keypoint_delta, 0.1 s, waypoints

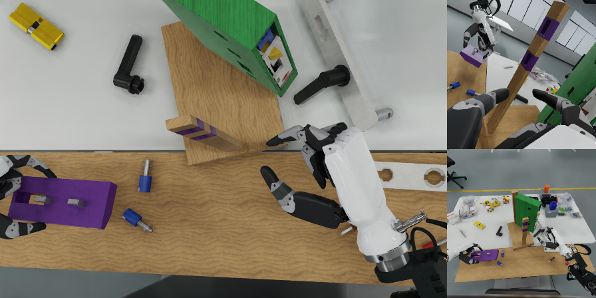R -83 634 45, -96 3 29, 24 -46 86, 28, tips -3 112 204, -4 160 210, -13 120 143, -34 125 144, -52 130 146. L -425 747 -4, 70 68 -22, 10 22 97, 66, tips 10 92 208, 12 177 215, 20 119 144, 41 125 145, 59 131 146. Camera 859, -21 97 8, 98 21 0

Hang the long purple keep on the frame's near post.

R492479482502528478491512488t500501500i500499500 L534486511508472428506489519t500500500i500500500m500500500
